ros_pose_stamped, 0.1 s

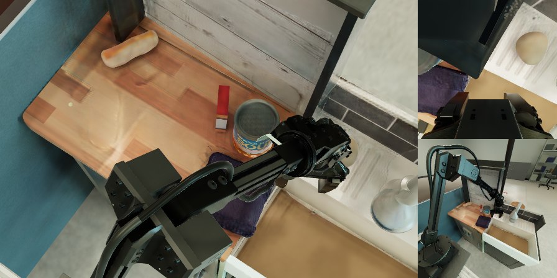R 338 -126 60, -2 0 -100, 44 -90 -1, 48. Camera 88 -124 825, 28 18 -94, 53 -85 0
pose: {position: {x: 0.3382, y: -0.1263, z: 0.0605}, orientation: {x: -0.974, y: -0.227, z: 0.012, w: 0.000}}
gripper: {position: 0.0482}

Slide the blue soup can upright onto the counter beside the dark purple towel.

pose: {position: {x: 0.3199, y: -0.0940, z: 0.0606}, orientation: {x: -0.974, y: -0.226, z: 0.011, w: -0.003}}
gripper: {position: 0.0492}
